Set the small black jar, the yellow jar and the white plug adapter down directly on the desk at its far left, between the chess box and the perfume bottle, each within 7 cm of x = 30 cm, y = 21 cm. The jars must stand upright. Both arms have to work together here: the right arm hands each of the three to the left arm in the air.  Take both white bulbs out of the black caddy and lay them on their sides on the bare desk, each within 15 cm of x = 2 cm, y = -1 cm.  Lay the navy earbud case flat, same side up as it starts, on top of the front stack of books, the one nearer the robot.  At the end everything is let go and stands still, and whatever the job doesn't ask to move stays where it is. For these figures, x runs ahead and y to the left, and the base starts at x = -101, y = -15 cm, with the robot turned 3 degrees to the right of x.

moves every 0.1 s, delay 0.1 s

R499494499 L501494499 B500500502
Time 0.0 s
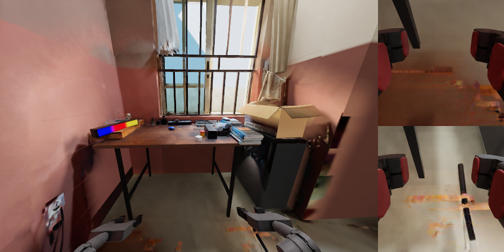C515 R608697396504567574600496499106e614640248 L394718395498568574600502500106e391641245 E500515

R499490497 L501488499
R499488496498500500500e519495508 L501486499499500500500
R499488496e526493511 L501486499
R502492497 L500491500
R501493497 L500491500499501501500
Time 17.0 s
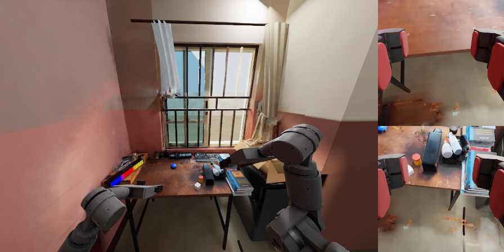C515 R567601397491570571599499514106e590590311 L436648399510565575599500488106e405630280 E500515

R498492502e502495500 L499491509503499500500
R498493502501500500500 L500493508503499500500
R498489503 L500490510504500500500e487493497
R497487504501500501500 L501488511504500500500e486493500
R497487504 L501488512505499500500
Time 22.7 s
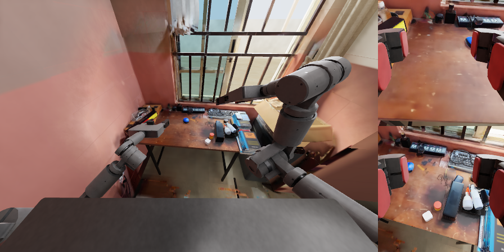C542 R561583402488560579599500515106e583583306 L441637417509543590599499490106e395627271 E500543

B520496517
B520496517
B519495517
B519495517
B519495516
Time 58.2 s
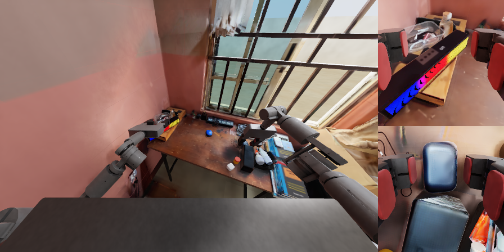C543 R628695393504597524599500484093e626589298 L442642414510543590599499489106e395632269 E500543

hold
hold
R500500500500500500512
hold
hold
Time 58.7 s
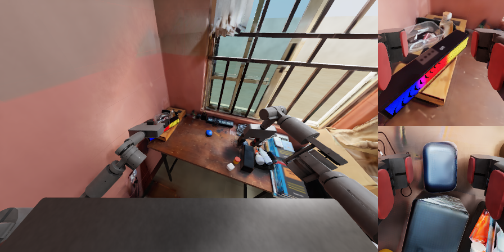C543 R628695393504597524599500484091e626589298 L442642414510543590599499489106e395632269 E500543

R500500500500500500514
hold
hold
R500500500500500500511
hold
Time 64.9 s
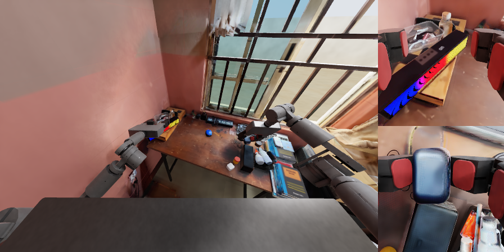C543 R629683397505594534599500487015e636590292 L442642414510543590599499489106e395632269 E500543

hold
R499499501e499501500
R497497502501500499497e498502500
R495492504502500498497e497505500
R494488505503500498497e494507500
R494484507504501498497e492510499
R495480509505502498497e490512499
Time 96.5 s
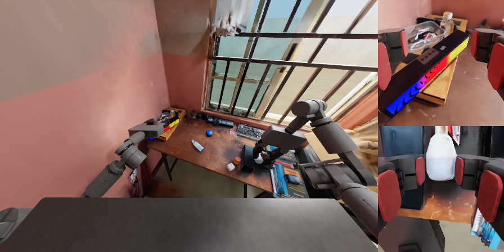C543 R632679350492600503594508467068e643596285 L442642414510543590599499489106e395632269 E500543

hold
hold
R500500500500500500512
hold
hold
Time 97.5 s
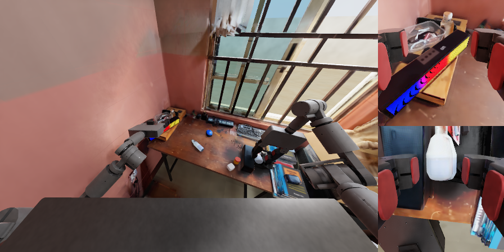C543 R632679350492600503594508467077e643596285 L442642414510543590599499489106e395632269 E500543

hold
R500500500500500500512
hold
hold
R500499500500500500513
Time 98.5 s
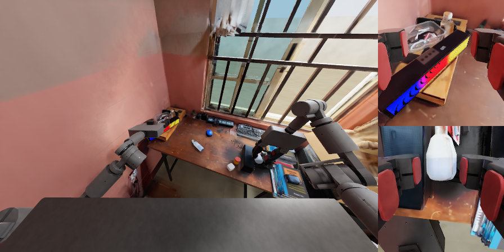C543 R632679350492600503594508467066e643596285 L442642414510543590599499489106e395632269 E500543

R500500500500500500514
hold
hold
R500500500500500500516
hold
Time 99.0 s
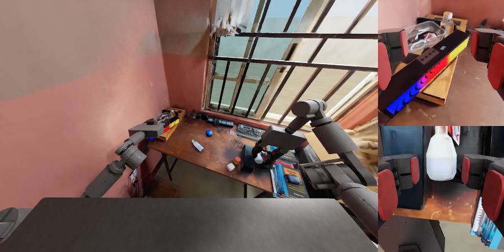C543 R632679350492600503594508467074e643596285 L442642414510543590599499489106e395632269 E500543

R500500500500500500505
R500500500500500500516
hold
R500500500500500500505
R500500500500500500515
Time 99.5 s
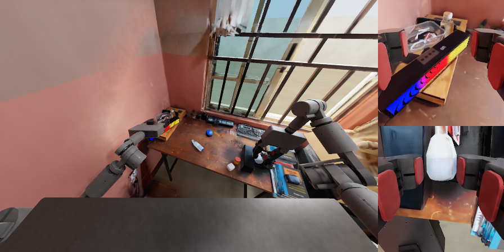C543 R632679350492600503594508467070e643596285 L442642414510543590599499489106e395632269 E500543

hold
hold
R500500500500500500511
hold
R500500500500500500505
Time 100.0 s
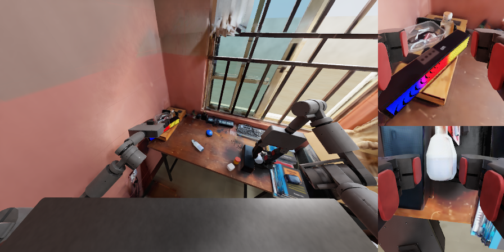C543 R632679350492600503594508467066e643596285 L442642414510543590599499489106e395632269 E500543

R500500500500500500515
hold
R500500500500500500507
R500500500500500500511
hold
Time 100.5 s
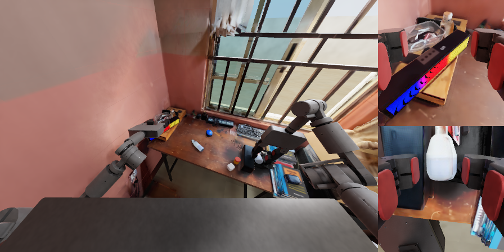C543 R632679350492600503594508467071e643596285 L442642414510543590599499489106e395632269 E500543

R500500500500500500509
R500500500500500500510
hold
R500500500500500500508
R500500500500500500509
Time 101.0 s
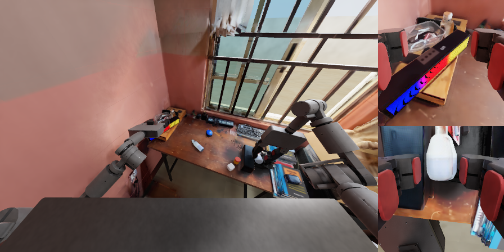C543 R632679350492600503594508467074e643596285 L442642414510543590599499489106e395632269 E500543

hold
R500500500500500500508
R500500500500500500510
hold
R500499500500500500509
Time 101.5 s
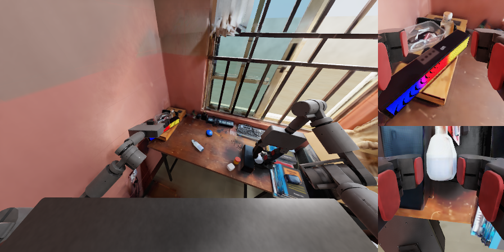C543 R632679350492600503594508467067e643596285 L442642414510543590599499489106e395632269 E500543

R500499500500500500510
hold
R500500500500500500512
R500500500500500500507
hold
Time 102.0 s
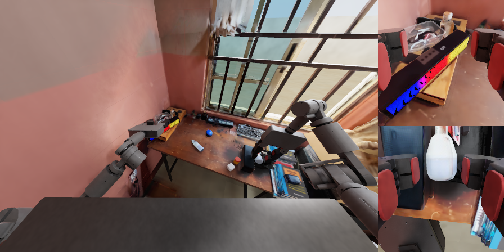C543 R632679350492600503594508467068e643596285 L442642414510543590599499489106e395632269 E500543

R500500500500500500513
R500500500500500500506
hold
R500500500500500500511
R500500500500500500505
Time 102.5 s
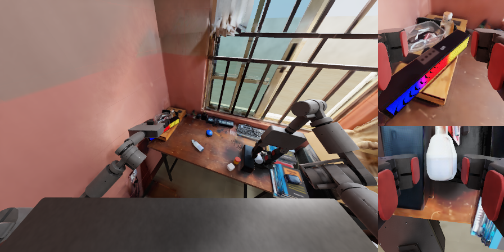C543 R632679350492600503594508467077e643596285 L442642414510543590599499489106e395632269 E500543

hold
R500500500500500500512
R500500500500500500506
hold
R500500500500500500511
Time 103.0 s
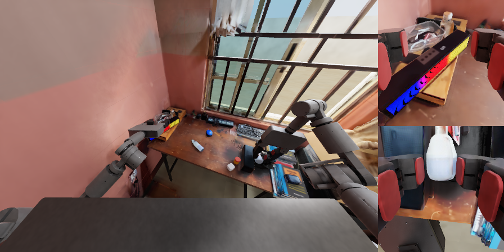C543 R632679350492600503594508467068e643596285 L442642414510543590599499489106e395632269 E500543

R501501502
R501502504
R500504503500500500493
R500504501500500500493
R500504500500500500493
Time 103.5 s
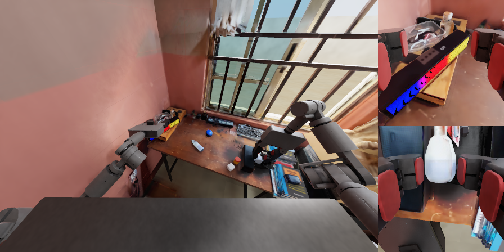C543 R632680351492600503594509467061e642596285 L442642414510543590599499489106e395632269 E500543

R500504500500500500493
R500504500500500500493
R500503501500500500493
R500503500500500500493
R499503500500499500493
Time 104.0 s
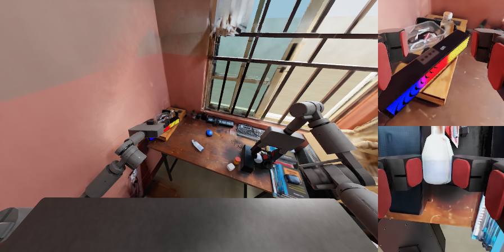C543 R633681351492600503594508466025e642597285 L442642414510543590599499489106e395632269 E500543

R499504500500499500495
R499504501500500500495
R499503501500500500495
R500503500
R500503500
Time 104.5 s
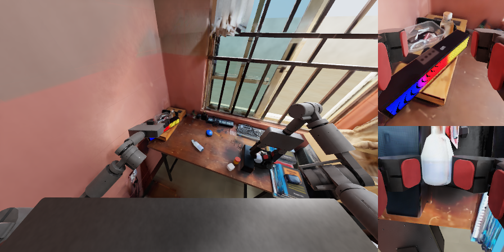C543 R633683352493600503594508467012e642597285 L442642414510543590599499489106e395632269 E500543

R499504501
R499503501500500500507
hold
hold
hold
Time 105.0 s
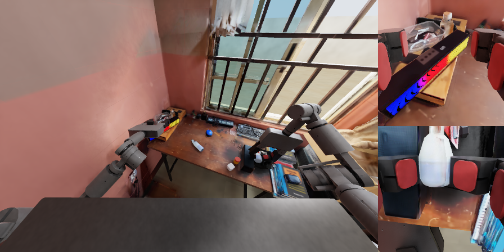C543 R633684352493600503594508467003e642598285 L442642414510543590599499489106e395632269 E500543

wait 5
R500494500
R499488500
R500492500
R500491500
R500488500500500500507
R500491500
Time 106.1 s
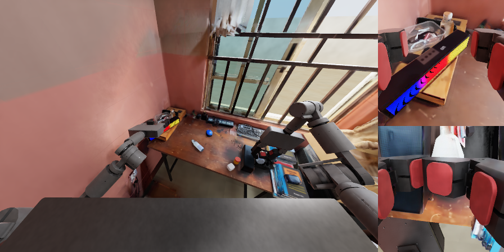C543 R632680351492600502594508467001e642596285 L442642414510543590599499489106e395632269 E500543

R500500500
R500500500
hold
hold
hold
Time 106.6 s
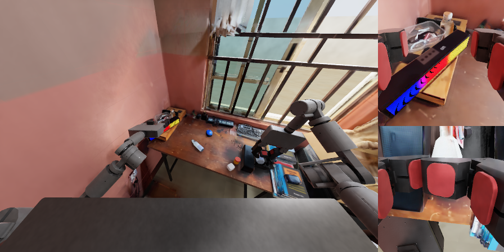C543 R633679351493600502594508468000e642595286 L442642414510543590599499489106e395632269 E500543

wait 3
R500494500500500500490
R500489500
R500487500500500500540
R500487500500500500540
R500487500500500500540
R500487500500500500540
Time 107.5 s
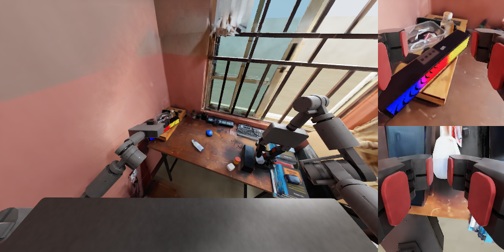C543 R633674351493600502594507468042e642593287 L442642414510543590599499489106e395632269 E500543

R500486500500500500540
R500487500500500500533
R500487500500500500540
R499487500500500500510
R500492500
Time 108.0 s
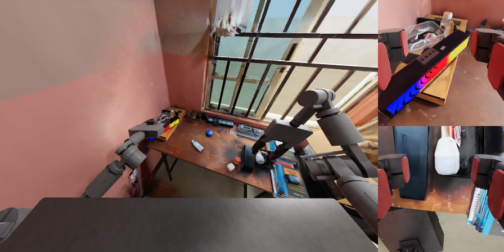C543 R633667351493600502594507468106e642590289 L442642414510543590599499489106e395632269 E500543

R500498500
hold
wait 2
R501502501502500499495
R502503502504500499495
R503505501504500499493
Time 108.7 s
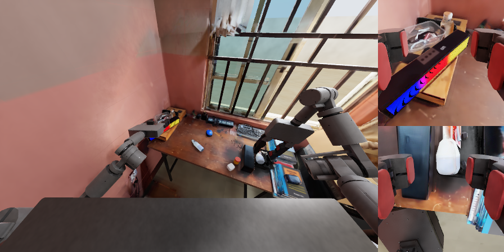C543 R633665351493600504594508468098e643590289 L442642414510543590599499489106e395632269 E500543

R503505501504500499493
R503505501504499498493
R503505502505499498495
R502505502505500499513
R503505501504500499493
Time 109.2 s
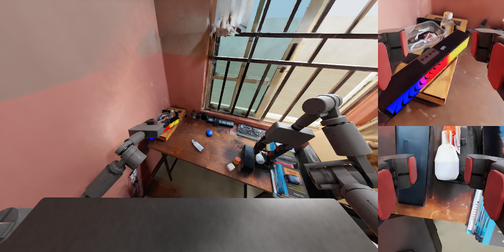C543 R634668352495599512595508470070e646596283 L442642414510543590599499489106e395632269 E500543

R503505502504500499514
R503505502504500498493e500513490
R503505501504500498511e500513489
R502505501505499499500
R502506502504499499500
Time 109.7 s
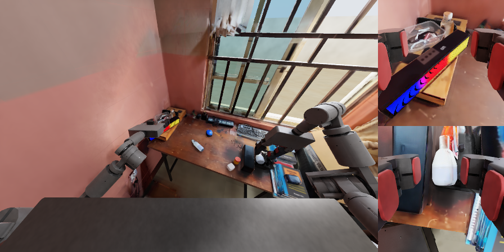C543 R635670353498598520595508471066e647602277 L442642414510543590599499489106e395632269 E500543

R503507502504500499511
R502505501503500499509
R501505501
R500506502500500500511
R500505502500500500508
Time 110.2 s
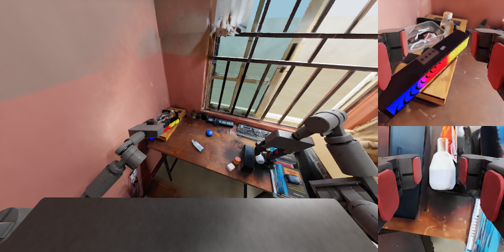C543 R636673354499597525596508472072e648606271 L442642414510543590599499489106e395632269 E500543

R501505501
R500504501501500500511
R500504501500500500508
R500504501
R500504501500500500511
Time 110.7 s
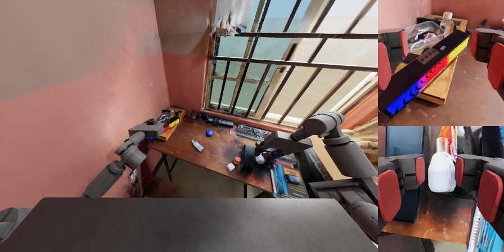C543 R636676354499597525595508471064e648607271 L442642414510543590599499489106e395632269 E500543

R500504501500500500508
R501504501
R500503502500500500513
R500503501500500500505
R500503501
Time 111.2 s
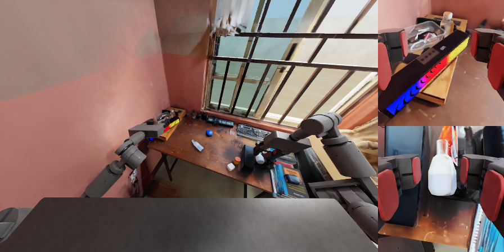C543 R636677355499597525595508471063e648607270 L442642414510543590599499489106e395632269 E500543

R500503501500500500513
R500503501501500500505
R500504501
R500503501500500500513
R500501500500500500505
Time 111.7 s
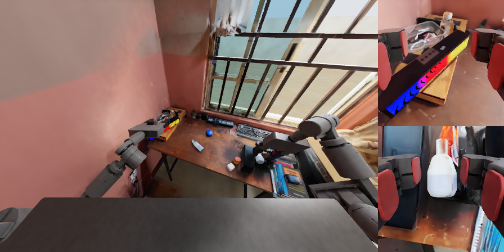C543 R636679356499597526595508471073e648608270 L442642414510543590599499489106e395632269 E500543

hold
R500499501500500500513
R500499501500500500506
hold
R500500500500500500512
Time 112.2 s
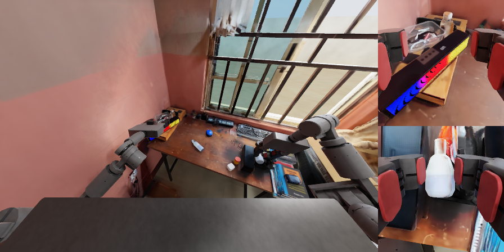C543 R636680356499597525595508471063e648608269 L442642414510543590599499489106e395632269 E500543

hold
hold
R500500500500500500513
R500500500500500500506
hold
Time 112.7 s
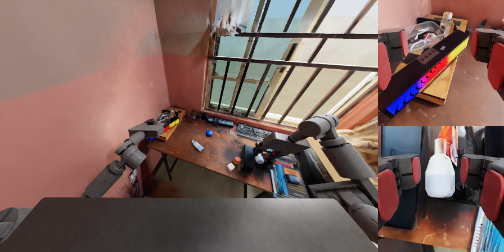C543 R636680356499597525595508471063e648608269 L442642414510543590599499489106e395632269 E500543

R500500500500500500514
hold
hold
R500500500500500500511
hold
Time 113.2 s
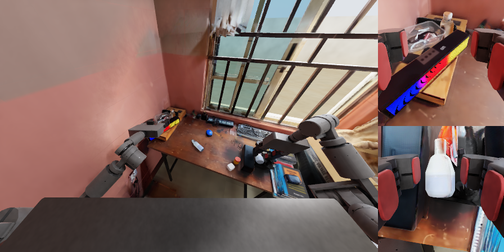C543 R636680356499597525595508471073e648608269 L442642414510543590599499489106e395632269 E500543

hold
R500500500500500500512
R500500500500500500507
hold
R500500500500500500511
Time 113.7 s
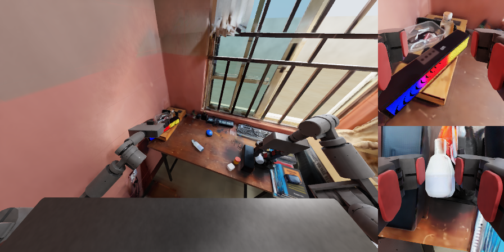C543 R636680356499597525595508471063e648608269 L442642414510543590599499489106e395632269 E500543

R500500500500500500508
hold
R500500500500500500512
hold
hold
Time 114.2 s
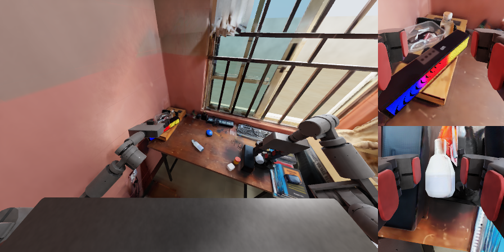C543 R636680356499597526595508471065e648608269 L442642414510543590599499489106e395632269 E500543

R500500500500500500512
R500500500500500500508
hold
R500500500500500500513
R500499500500500500506
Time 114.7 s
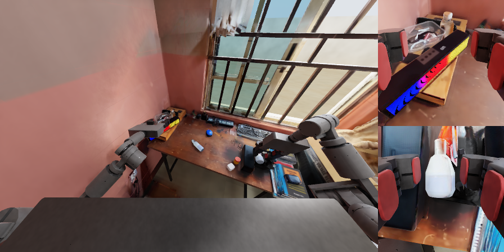C543 R636680356499597526595508471073e648608269 L442642414510543590599499489106e395632269 E500543

hold
R500500500500500500512
hold
hold
R500500500500500500513
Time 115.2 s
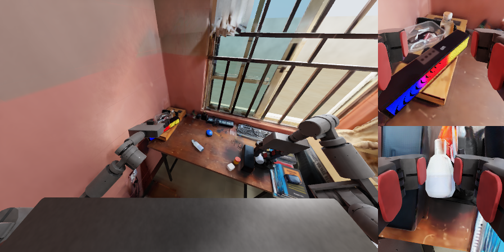C543 R636680356499597526595508471063e648608269 L442642414510543590599499489106e395632269 E500543

R500500500500500500505
hold
R500500500500500500511
hold
hold
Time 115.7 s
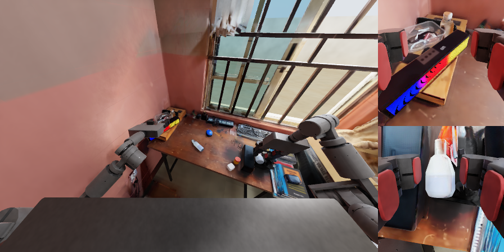C543 R636680356499597526595508471061e648608269 L442642414510543590599499489106e395632269 E500543

R500500500500500500513
hold
hold
R500500500500500500514
hold
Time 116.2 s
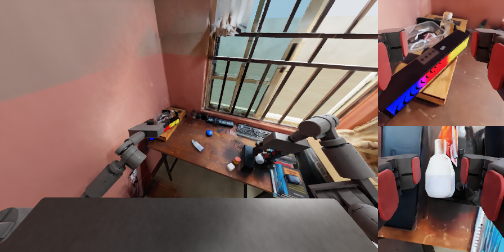C543 R636680356499597526595508471071e648608269 L442642414510543590599499489106e395632269 E500543

R500500500500500500506
R500500500500500500514
hold
R500500500500500500505
R500499500500500500514
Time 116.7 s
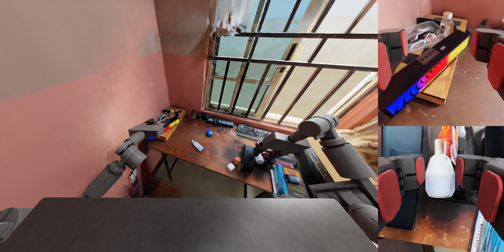C543 R636680356499597526595508471066e648608269 L442642414510543590599499489106e395632269 E500543

hold
hold
R500500500500500500516
hold
R500500500500500500506
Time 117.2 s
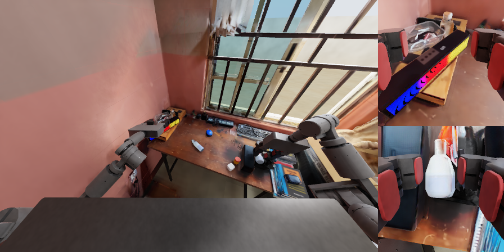C543 R636680356499597526595509471063e648608269 L442642414510543590599499489106e395632269 E500543

R500500500500500500513
hold
R500500500500500500508
R500500500500500500511
hold
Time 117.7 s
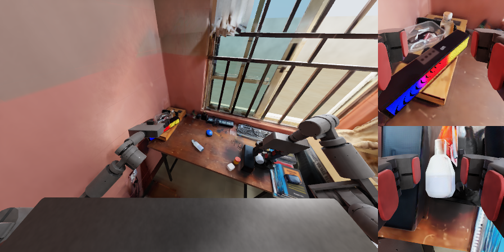C543 R636680356499597526595509471068e648608269 L442642414510543590599499489106e395632269 E500543

R500500500500500500507
R500500500500500500510
hold
R500500500500500500507
R500500500500500500513
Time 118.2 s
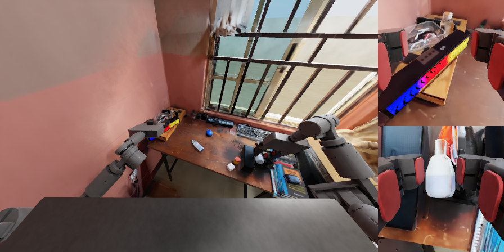C543 R636680356499597526595509471067e648608269 L442642414510543590599499489106e395632269 E500543

hold
R500500500500500500508
R500500500500500500511
hold
R500500500500500500508
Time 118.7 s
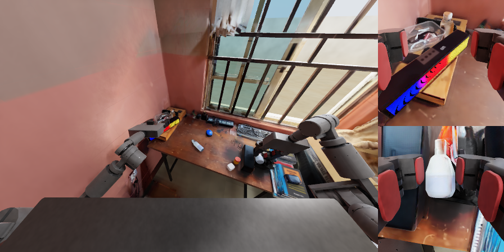C543 R636680356499597526595509471063e648608269 L442642414510543590599499489106e395632269 E500543

R500500500500500500510
hold
R500500499500500500509
R500500500500500500510
hold
